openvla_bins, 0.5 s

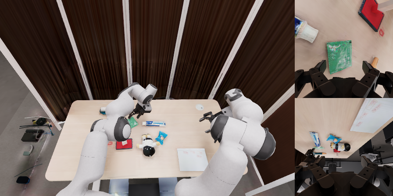R 388 196 1075, -82 50 28, 22 73 -65, 85. L -115 165 1285, -49 77 42, -70 -6 -72, 85. Camera 1128, 3 -67 -74

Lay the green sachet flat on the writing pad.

128 128 128 128 128 128 255 128 128 128 128 128 128 254
